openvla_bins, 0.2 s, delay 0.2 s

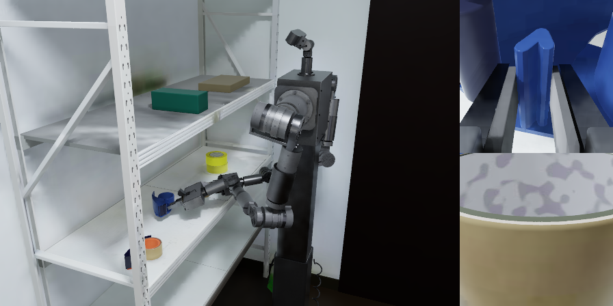R -106 168 1929, -98 17 -9, -14 -34 93, 79. L -262 236 1795, -91 39 10, -5 -35 93, 11. Camera 900, 0 -94 -34

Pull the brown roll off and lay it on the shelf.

129 129 128 128 128 128 227 128 128 128 128 128 128 0
